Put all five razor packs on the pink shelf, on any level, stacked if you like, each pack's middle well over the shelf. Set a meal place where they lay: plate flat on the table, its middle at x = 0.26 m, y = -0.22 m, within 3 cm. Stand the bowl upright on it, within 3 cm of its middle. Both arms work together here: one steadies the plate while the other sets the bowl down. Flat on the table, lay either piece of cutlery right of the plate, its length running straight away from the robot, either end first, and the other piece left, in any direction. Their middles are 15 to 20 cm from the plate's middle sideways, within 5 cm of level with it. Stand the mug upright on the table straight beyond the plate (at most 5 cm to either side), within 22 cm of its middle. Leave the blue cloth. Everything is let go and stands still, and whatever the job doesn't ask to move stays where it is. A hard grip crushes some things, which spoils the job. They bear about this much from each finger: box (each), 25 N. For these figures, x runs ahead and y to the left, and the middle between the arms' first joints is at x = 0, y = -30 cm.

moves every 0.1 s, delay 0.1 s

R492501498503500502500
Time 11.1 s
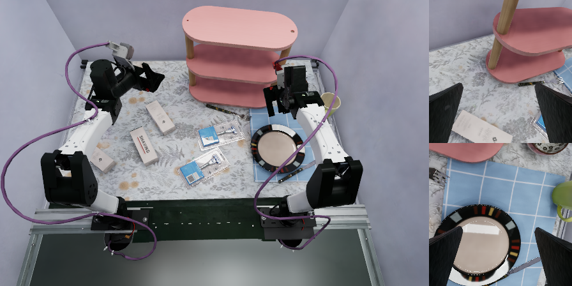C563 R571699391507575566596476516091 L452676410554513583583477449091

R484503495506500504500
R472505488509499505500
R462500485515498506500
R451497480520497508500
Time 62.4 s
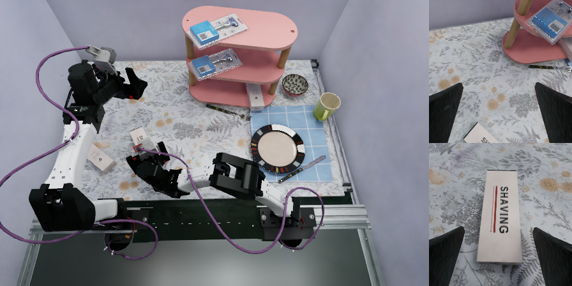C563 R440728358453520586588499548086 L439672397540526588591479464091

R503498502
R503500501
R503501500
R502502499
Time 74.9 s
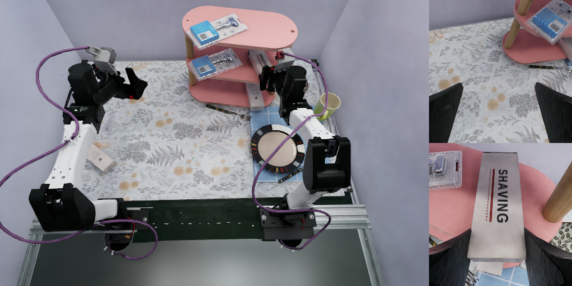C563 R556689422472518594596498528056 L439672397540526588591479464091

R499501498
R499501498
R499501498
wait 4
R500500500498500500523 L496499498500502500500
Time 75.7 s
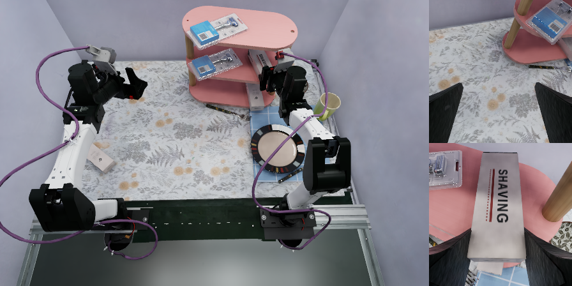C563 R556689422473519594596498528056 L439672397540526588591479464091

R500499500499500500523 L493498497499504500500
R500498500499500500518 L480495496499505500500
R500495501 L470492496498505500500
R502491493500500500500 L455484497499505500500
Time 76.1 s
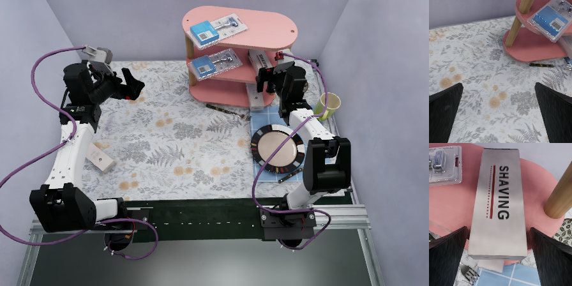C563 R556690422473521594596499528078 L435671396541526587591478464091

R504489485499499500500 L447481497499505500500
R507482478 L445481496498505500500
R509480475 L447483495498505499500
R502485476499498500500 L460488495498506499500
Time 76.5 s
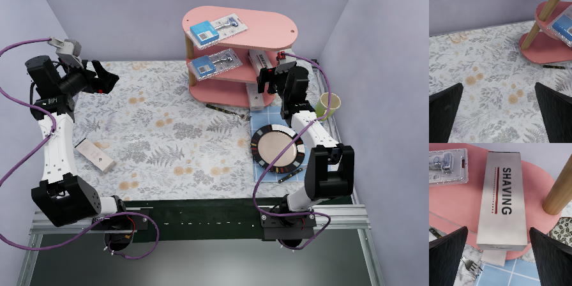C563 R555685417472520594596499529078 L415664397538525589592480466091

R497492477 L469492495498506498500
R486502479497497500500 L483496495498506499500
R476507480496497500500 L491497496498505499500
R466507478496496501500 L495498497499503500500
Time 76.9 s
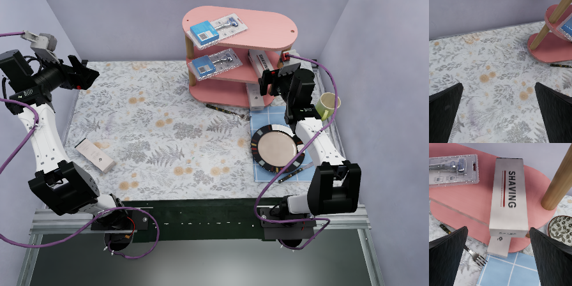C563 R554679409469519593595499531078 L403660396539525589592480466091

R462506477497496501500 L495498498
R457503473497496501500 L495500499
R452501470498495501500 L496500499
R444499467498494501513 L499502499
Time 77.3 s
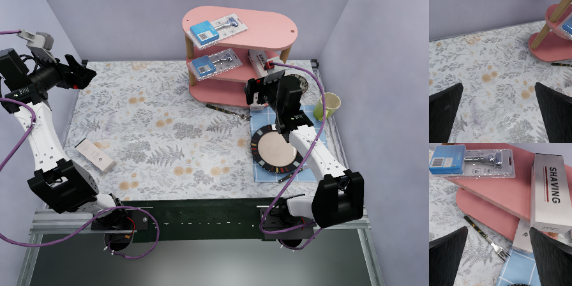C563 R539679400460520589591499541078 L401659396539525589592481465091

R440500465499493501513 L500501498
R437502467499494501510
R435504471500494502500
R433507475500495502500
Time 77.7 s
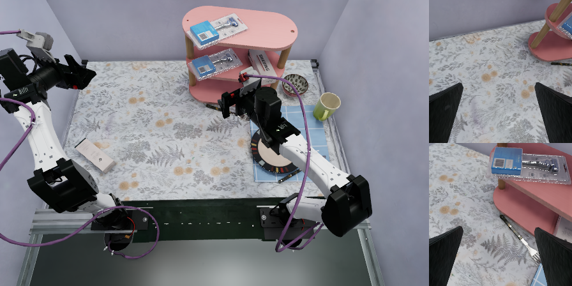C563 R516677385447519583584500554090 L401659396540526588591480465091

R431509480501495503500
R428513484501495503500
R427511487502495504500
R425508489503495505500
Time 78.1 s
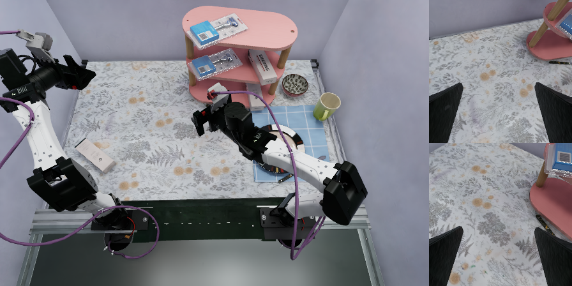C563 R493685373437523574576500565090 L401659396541526587591479464091

R423504490504495507500
R421505491504495507500
R421509491503495507500
R421512492503494507500
